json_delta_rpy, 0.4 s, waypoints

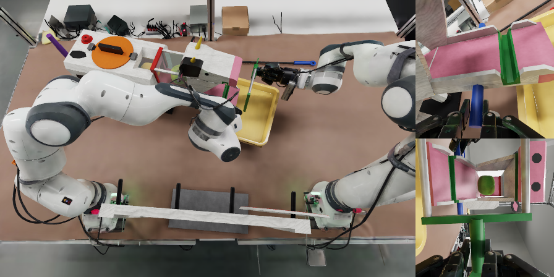R 534 -201 259, 25 97 -1, 0 1 100, 20. L 383 12 196, 80 18 -58, -18 -83 -52, 18. Camera -85 10 1040, 35 2 -94, 0 -100 -2

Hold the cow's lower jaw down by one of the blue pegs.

{"right": {"position": {"x": -0.6, "y": 0.3, "z": 0.6}, "grip": 0.00}, "left": {"position": {"x": 3.2, "y": 11.5, "z": -33.0}, "rotation": {"roll": 2.0, "pitch": 2.8, "yaw": 0.7}, "grip": 0.00}}
